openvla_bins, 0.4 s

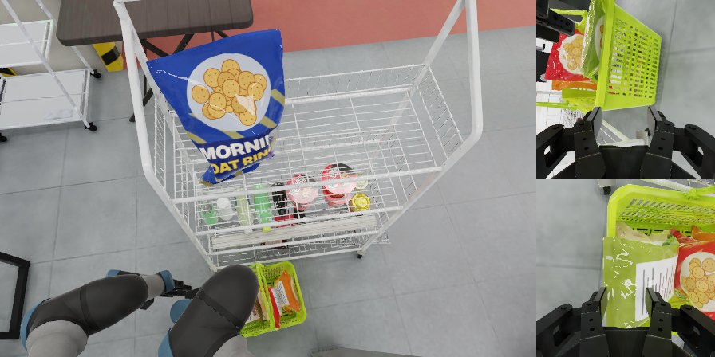R -192 504 1298, 24 35 91, 93 -35 -11, 42. L -336 455 1388, 84 29 45, -54 55 64, 50. Camera 1651, 1 -42 -91

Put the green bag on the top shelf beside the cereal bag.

124 130 130 128 129 127 128 128 128 128 128 128 128 150
